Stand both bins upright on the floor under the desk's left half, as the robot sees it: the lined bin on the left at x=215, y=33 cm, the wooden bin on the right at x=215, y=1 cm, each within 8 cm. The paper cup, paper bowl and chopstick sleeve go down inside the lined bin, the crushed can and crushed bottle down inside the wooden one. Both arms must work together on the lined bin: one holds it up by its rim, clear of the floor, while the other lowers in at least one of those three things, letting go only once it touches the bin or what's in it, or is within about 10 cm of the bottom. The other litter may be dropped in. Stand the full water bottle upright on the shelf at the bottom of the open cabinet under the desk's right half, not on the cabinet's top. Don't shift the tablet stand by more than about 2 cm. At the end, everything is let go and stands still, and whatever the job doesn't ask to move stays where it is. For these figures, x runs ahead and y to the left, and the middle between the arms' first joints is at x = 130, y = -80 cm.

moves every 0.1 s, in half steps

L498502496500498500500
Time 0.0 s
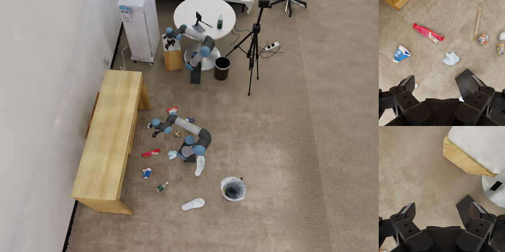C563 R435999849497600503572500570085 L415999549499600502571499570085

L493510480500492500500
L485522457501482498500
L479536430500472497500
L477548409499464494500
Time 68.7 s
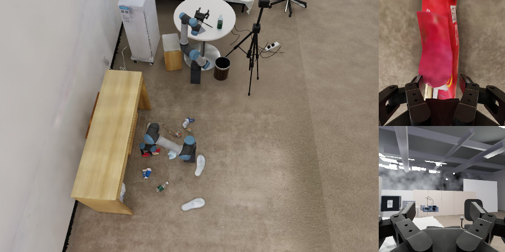C563 R535977846535470588593498462085 L378999555525597507471500596051

L500494500500500500460
L497492500502500501460
L497490500502500501460
L494488501500500500460
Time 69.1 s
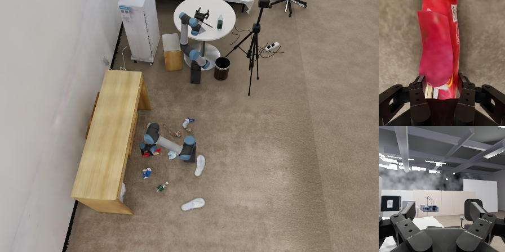C563 R535977846535470588593498462085 L378999555525596507471500596047

L494440501
L492394501
L490360500
L489360502
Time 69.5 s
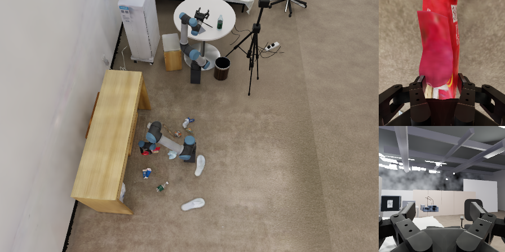C563 R535977846535470588593498462085 L378999555526596507471501596047

L492408501
L492456501
L494492501
L496492499
L496492499
L494492501
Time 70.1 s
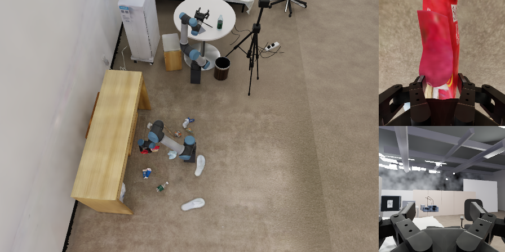C563 R535977846535470588593498462085 L378999555526596507471501596047

L496494502
L497496500
hold
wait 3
L480494493502498507490
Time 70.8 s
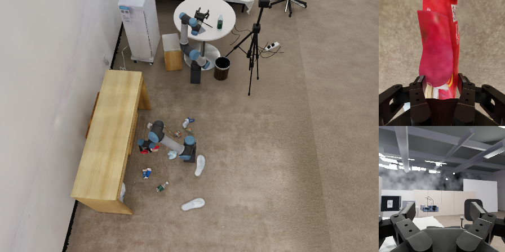C563 R535977846535470588593498462085 L377999555525597507471500596047

L429476472506492522490
L354442435511482543490
L288400387514474562490
L253352329512466578490
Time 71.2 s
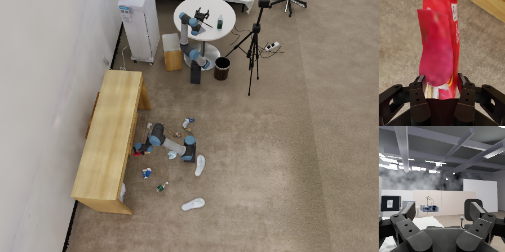C563 R535977846535470588593498462085 L350999541495599515462484591047

L336390372507478555490
L345358336502474561490
L348314284497472572490
L372334307497474562490
